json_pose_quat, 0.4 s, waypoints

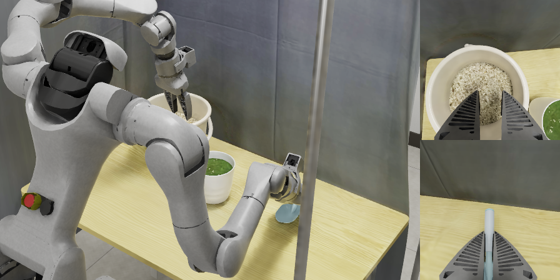R 607 -223 23, 74 10 -66, 13 -99 0, 16. L 589 199 181, 28 0 -96, -13 -99 -4, 49. Camera -898 -911 1289, 69 47 -55, 56 -83 0
{"right": {"position": [0.607, -0.223, 0.023], "rotation": [0.028, -0.910, -0.059, -0.410], "gripper": 0.016}, "left": {"position": [0.589, 0.199, 0.181], "rotation": [0.010, -0.988, 0.066, -0.139], "gripper": 0.049}}

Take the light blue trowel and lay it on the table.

{"right": {"position": [0.606, -0.224, 0.022], "rotation": [0.027, -0.911, -0.059, -0.406], "gripper": 0.045}, "left": {"position": [0.599, 0.192, 0.157], "rotation": [-0.058, -0.992, -0.001, -0.115], "gripper": 0.015}}
